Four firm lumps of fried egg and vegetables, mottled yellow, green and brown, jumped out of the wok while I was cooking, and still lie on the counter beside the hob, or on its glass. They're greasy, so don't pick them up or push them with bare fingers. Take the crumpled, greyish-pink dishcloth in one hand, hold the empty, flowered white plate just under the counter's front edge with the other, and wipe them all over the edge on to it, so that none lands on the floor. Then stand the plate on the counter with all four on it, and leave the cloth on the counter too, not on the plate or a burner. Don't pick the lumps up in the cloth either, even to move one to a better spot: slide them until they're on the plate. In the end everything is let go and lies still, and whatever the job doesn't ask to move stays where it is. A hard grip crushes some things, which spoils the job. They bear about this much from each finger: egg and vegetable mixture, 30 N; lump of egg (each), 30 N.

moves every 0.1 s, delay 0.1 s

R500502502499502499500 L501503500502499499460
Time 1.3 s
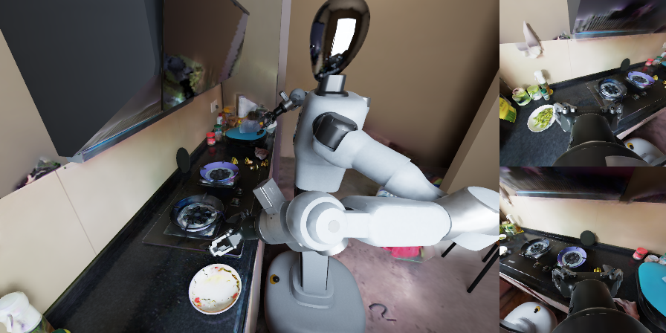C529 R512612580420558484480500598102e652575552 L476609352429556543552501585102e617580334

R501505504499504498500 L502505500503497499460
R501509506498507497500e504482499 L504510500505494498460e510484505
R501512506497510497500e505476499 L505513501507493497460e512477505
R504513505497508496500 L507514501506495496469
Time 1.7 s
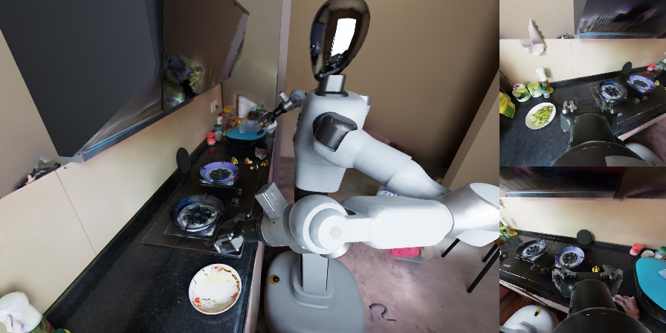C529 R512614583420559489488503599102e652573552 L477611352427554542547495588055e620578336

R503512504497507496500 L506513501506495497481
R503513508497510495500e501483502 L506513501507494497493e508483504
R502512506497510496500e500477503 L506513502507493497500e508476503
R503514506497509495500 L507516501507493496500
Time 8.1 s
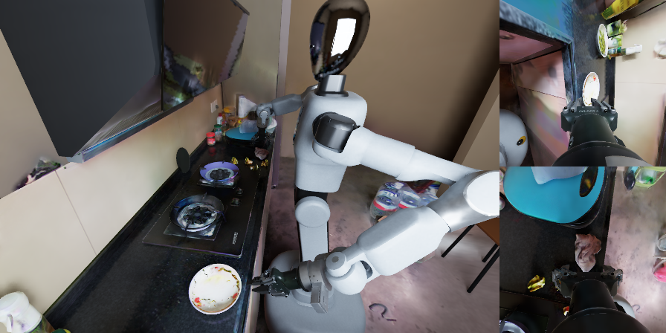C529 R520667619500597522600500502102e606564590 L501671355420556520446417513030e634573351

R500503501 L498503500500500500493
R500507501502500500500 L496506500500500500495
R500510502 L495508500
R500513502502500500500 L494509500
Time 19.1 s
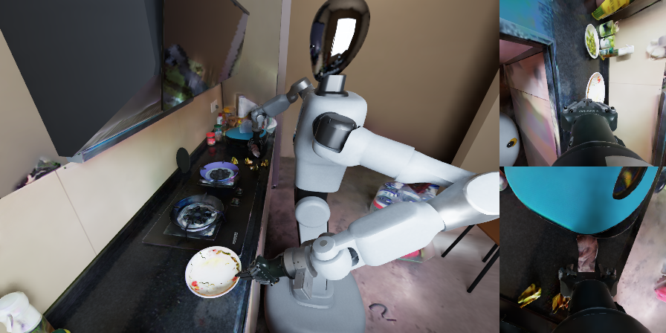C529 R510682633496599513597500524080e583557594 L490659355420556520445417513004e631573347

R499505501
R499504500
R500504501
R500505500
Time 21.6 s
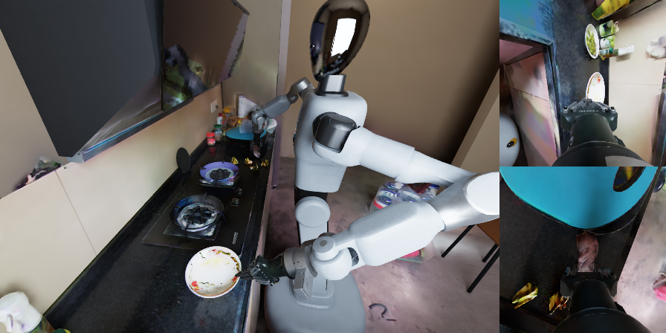C529 R512684631498599514597499523046e584558594 L490659355420556520445417513004e631573347

R498487492498502504490
R499486494497503505490
R497484495498503506490
R498484495498504506490
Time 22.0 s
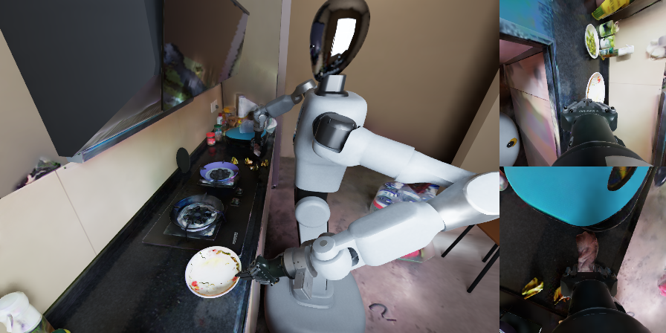C529 R512679628493599512598504520046e592560593 L490659355420556520445417513004e631573347

R497484495497504506490
R496484496497504506490
R497484496497503506490
R498484496497503506490
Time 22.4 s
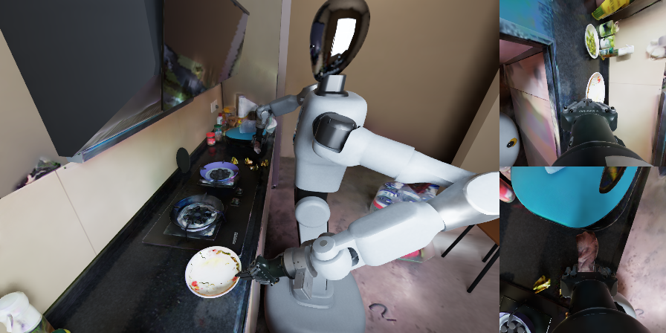C529 R512674627487599509598512514046e601565591 L490659355420556520445417513004e631573347

R498484497497503505490
R497485496498503505490
R497488497499502504490
R498492498499502503490
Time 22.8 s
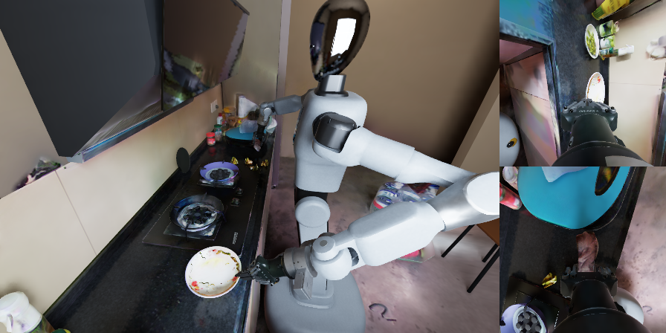C529 R512669625481598506598518510046e607568589 L490659355420556520445417513004e631573347

R497495499
R498497499
R498498500
R498498500
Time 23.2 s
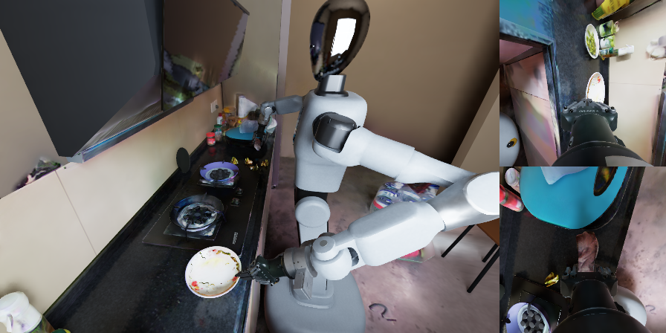C529 R512667625479598506598520508046e609569588 L490659355420556520445417513004e631573347

R498498500
R498498500
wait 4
L497501509500502500497e497503497
L490504532502508502497e491513492
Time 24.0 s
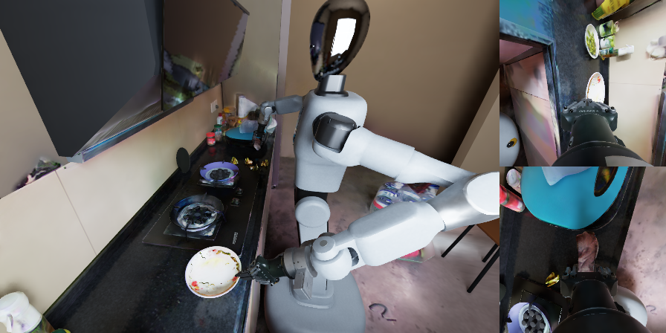C529 R511667625479598506598520508046e609569588 L490659356420556520446417513004e630575346

L482506565503517504497e481526484
L479505594504525507497e470536478
L483501613504531509497e460541475
L494497622504536510497e452542474
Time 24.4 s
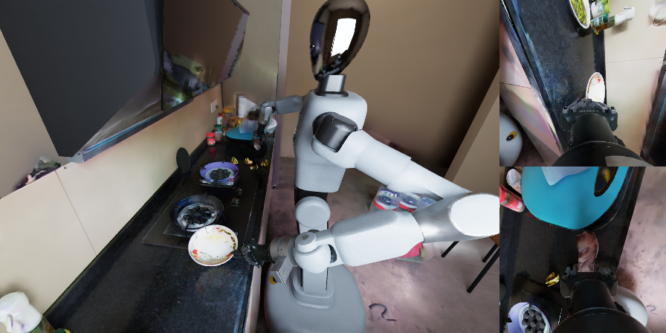C529 R511667625479598506598520508046e609569588 L483660384425549543457413524004e622584340

L508495619501538511497e445539474
L521497607498538511497e441532476
L532500591496537510497e441524478
L536504570495534509497e445517482
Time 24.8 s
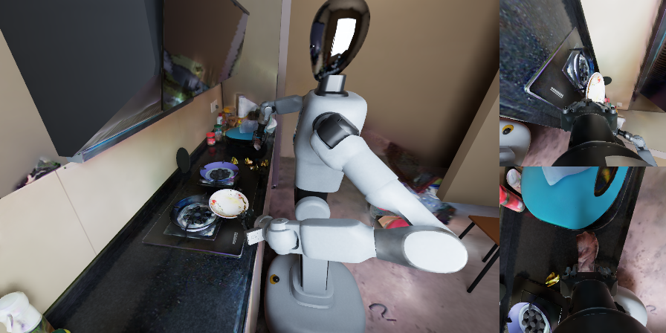C529 R511667625479598506598520508046e609569588 L486659426447541575485409539004e603598331

L535508548494528508497e453509486
L529510529494521506497e465504489
L519508515496513504497e478501494
L507504505499505501497e491500498
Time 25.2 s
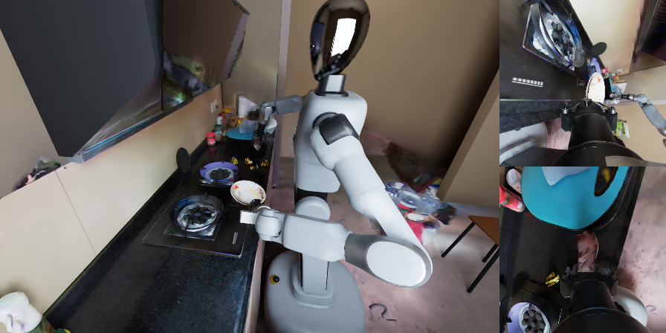C529 R511667625479598506598520508046e609569588 L500661448476543587513413547004e584602325

L501502501
hold
hold
hold
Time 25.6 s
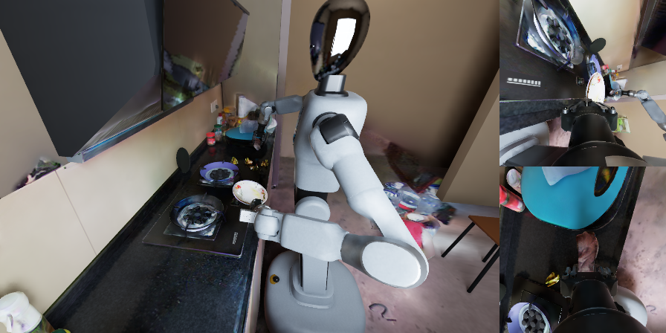C529 R511667625479598506598520508046e609569588 L502662449480543588517413547004e582603325

hold
L499501502e500502501
L497503507501498499497e499508504
L494505515503496498497e498516509
L492508525504495496497e495524515
L491508536505496495497e491532520
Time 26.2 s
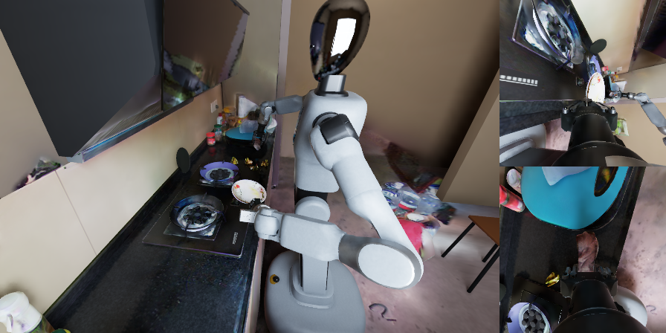C529 R511667625479598506598520508046e609569588 L500664454478542588513412545004e581607328

L493507547507497494497e486537526
L496506559507498493497e480540531
L502505570506500492497e473541536
L509499580506503493497e466541541
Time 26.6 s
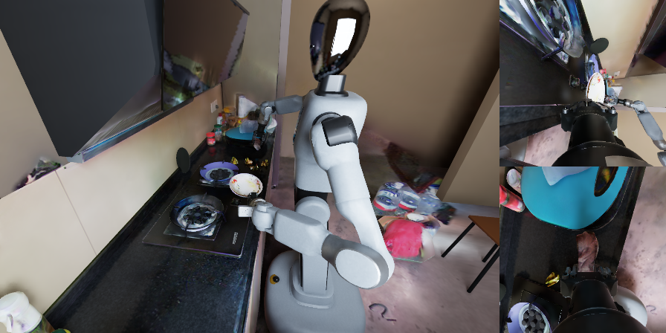C529 R511667625479598506598520508046e609569588 L498666474478536591503407538004e574622339

L518494587505506493497e459538546
L529491592504510494497e452533549
L539488591502513496497e446527552
L548490585498516499497e443519554
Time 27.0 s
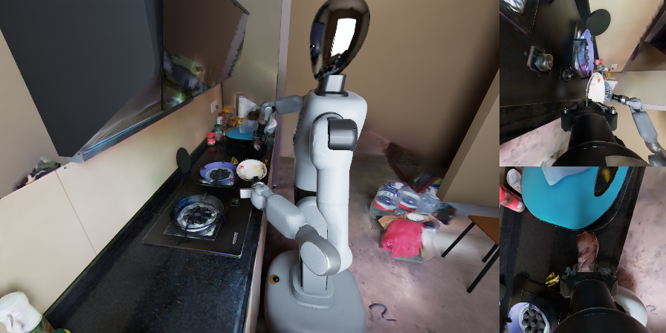C529 R511667625479598506598520508046e609569588 L505664505488532594497405532004e560636355

L555493576495517501497e442511555
L559497565493518504497e443503554
L559504550492518506497e446495551
L553511537491516508497e450489547
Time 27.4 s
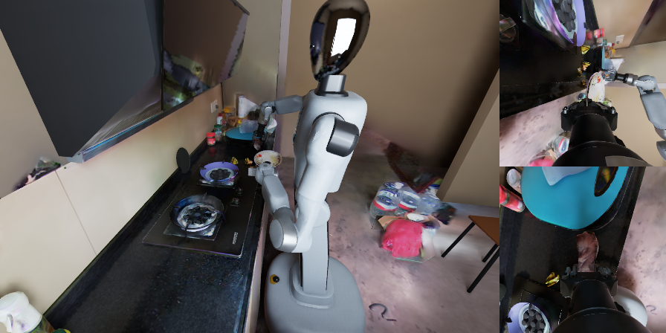C529 R511667625479598506598520508046e609569588 L530661539512539591508408538004e534640379

L545518524489514509497e456486542
L537519515490512510497e463484537
L526518508492510509497e471485530
L516516503493507507497e480488522
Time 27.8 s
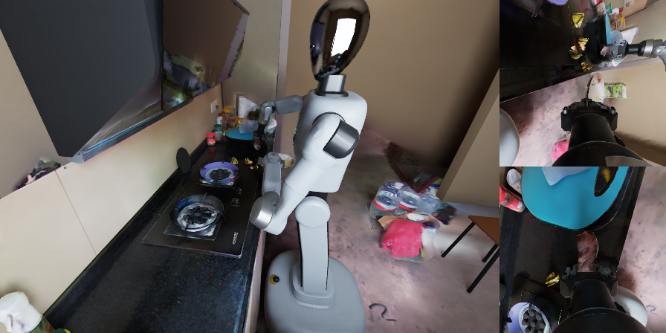C529 R511667625479598506598520508046e609569588 L546666548523551583525415546004e518636394

L507511502496504505497e489493513
L503503502e495497506
hold
hold
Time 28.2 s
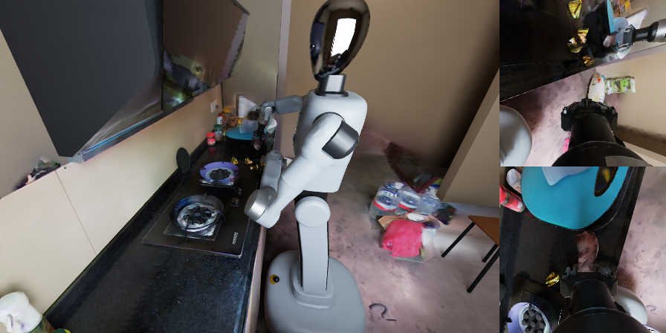C529 R511667625479598506598520508046e609569588 L550671548525558577534420550004e513632400

L500498501
L500498501
L500498501
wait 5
R501501497e503503499
R504502486497501501490e509511495
R505506470495502502490e516522490
R502509454492501503490e520534485
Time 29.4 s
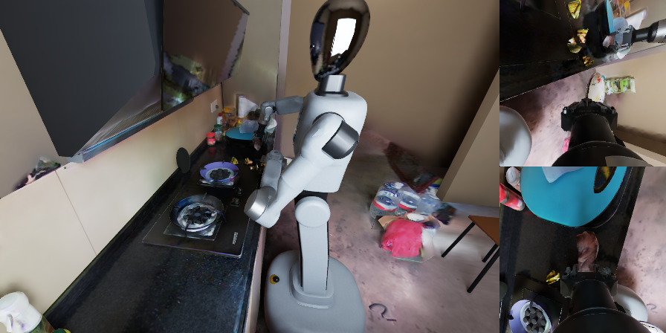C529 R512667622478598504597522507046e611573587 L551671548525558577534420549004e512632400

R492508435490499505490e517546481
R480505420488498507490e511555477
R469499407487496508490e502561474
R461490403487493509490e491562473
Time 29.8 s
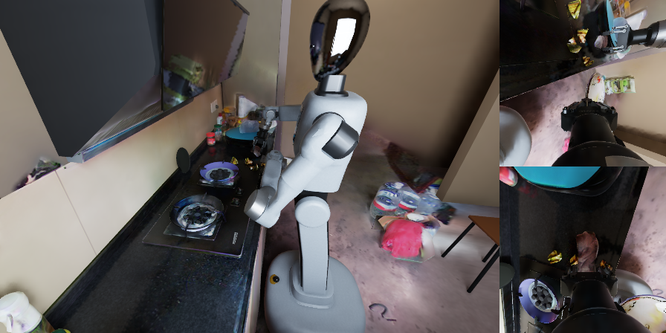C529 R509670595473596490596528503046e617591579 L551671548525558577534420549004e512632400

R456481404489491511490e482558474
R459475414491491510490e478549477
R468475431493492508490e478537482
R479482458496495506490e485523488
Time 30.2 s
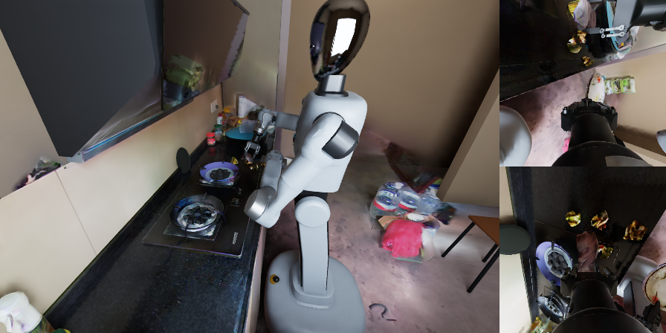C529 R494663560464589473591540509046e611611570 L551671548525558577534420549004e512632400

R491493482498498503490e494509495
R498499495
hold
hold
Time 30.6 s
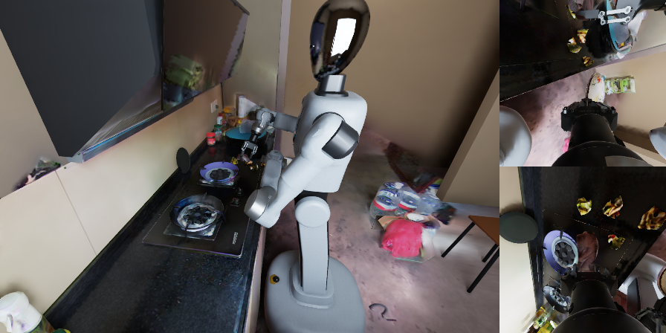C529 R490660553461587470589544510046e608616567 L550671548525558578534420549004e513632400

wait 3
R500502500 L500502501
R500503500 L500504501
R500507501e505483512 L500510501500499501497
R500510501e507481514 L501515501
R504514503 L504518501499499502497
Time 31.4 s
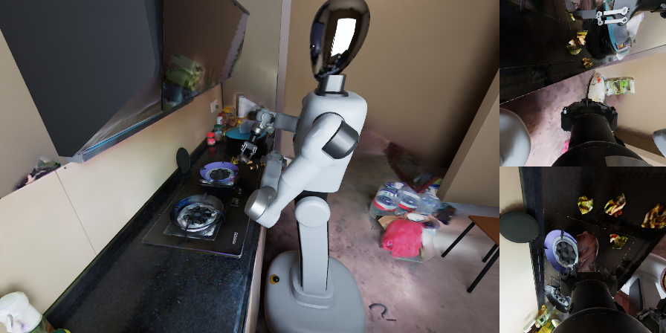C529 R489661553460586469589545510046e609614569 L550672549523557578534420549004e513632400

R503514502 L503518502
R502514502 L503518502500499502497
R502514501e502496502 L502518501
R501514501e502496502 L503519500499500502497
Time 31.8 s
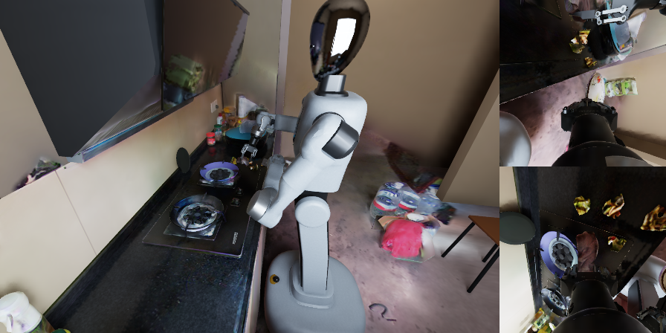C529 R490665554460587470589544510046e610612570 L550677551520558579536420549004e515633401

R502514502 L503518501499500502497
R502514502 L503518502500499502497
R501514501 L503519502
R501514501 L503519501499499501497
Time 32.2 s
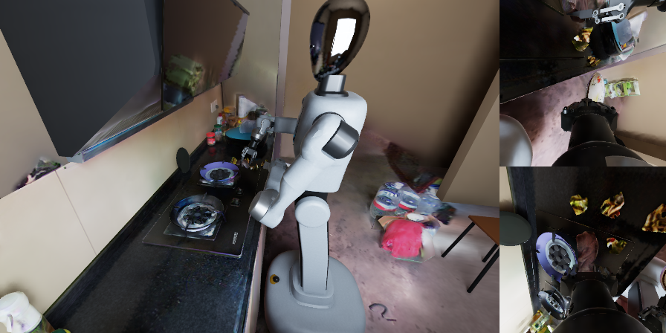C529 R490670554461587470589544510046e610611570 L550682552518558580538421549004e516634402

R501513501 L501518501
R500507501 L502512500
R501507501 L501512499500500501497
R502508502 L501513500
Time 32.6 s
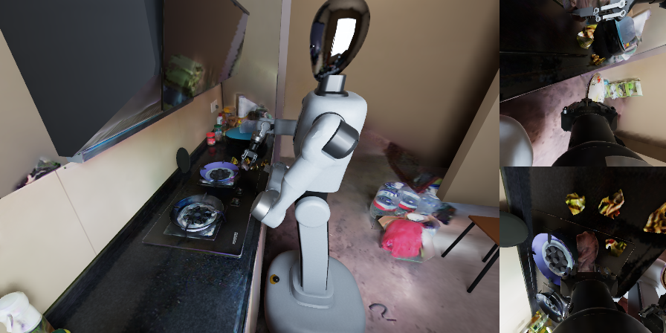C529 R490675554461587469589544510046e610612569 L551688553516558580538422549004e518635403

R503509502500502499490 L502514499
R505509504500504499490 L502513500499500501497
R507510505501505499490 L502512500
R508509507501505498490e507508489 L502511500e509505501
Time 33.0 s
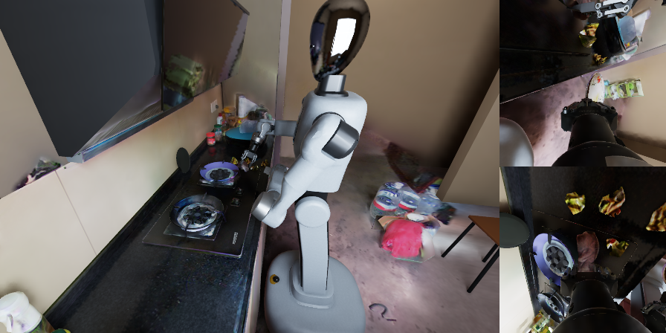C529 R489675554458586470589546508046e611614568 L550691553515558580539422549004e519636404

R508509507501505498490e505508490 L501510499499499501497e509505500
R508508508501506498490 L501509500
R509508509501506498490 L501508500
R509507509501506498490 L501509499
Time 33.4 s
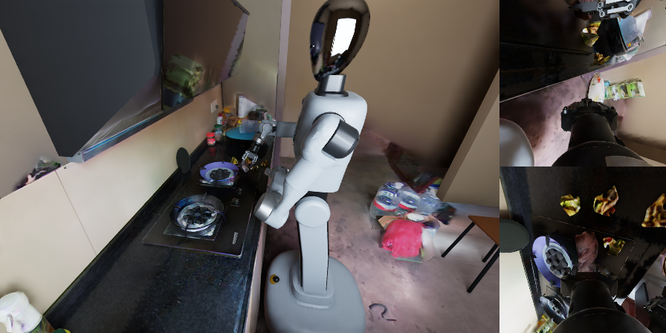C529 R490676554457586472589546503046e613616565 L550694554514558580540422549004e521637404

R508507509501506498490 L501509499
R508506509501506498490 L502508500
R507505507501505498490 L502507499
R507505507501505498490 L501507499
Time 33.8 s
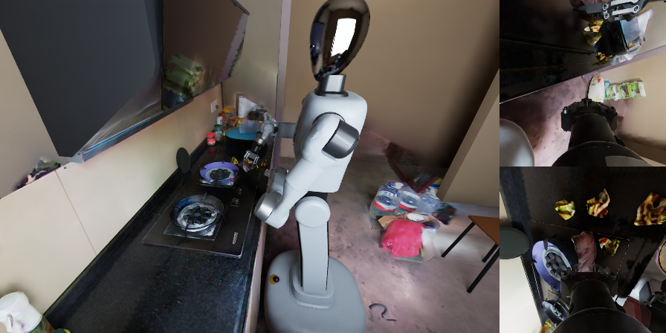C529 R492677556455586475589545497046e616616562 L550696554514558580540423549004e521637405

R507505506501505498490 L500508499
R507505505500505499490 L500508499e507503499
R507505505500505499490e506506490 L501508499e507504499
R508505505500505498490 L501507500
